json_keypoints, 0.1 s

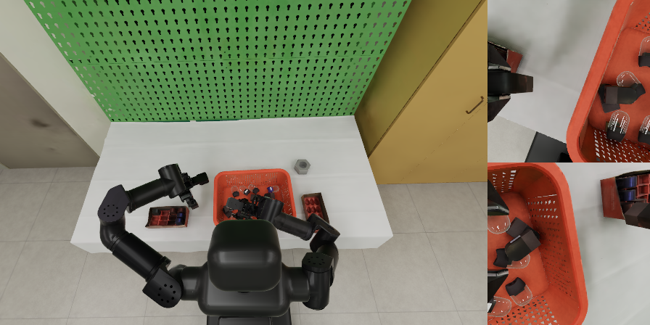R 390 55 168, 36 50 -78, 93 -29 25, 53. L 409 284 217, -7 -10 -99, -91 -40 10, 22. Camera -89 -21 1403, 53 3 -85, 1 -100 -2
{"right": {"points": [346.2, -5.5, 261.6, 356.0, 65.5, 158.6, 423.9, 44.4, 176.6]}, "left": {"points": [416.8, 296.3, 335.8, 389.8, 275.9, 218.8, 428.2, 292.6, 214.6]}}

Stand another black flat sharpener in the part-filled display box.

{"right": {"points": [366.5, -9.8, 265.7, 368.4, 45.8, 153.1, 438.8, 34.0, 172.8]}, "left": {"points": [414.7, 329.6, 333.0, 397.6, 316.8, 214.5, 416.4, 323.5, 212.8]}}
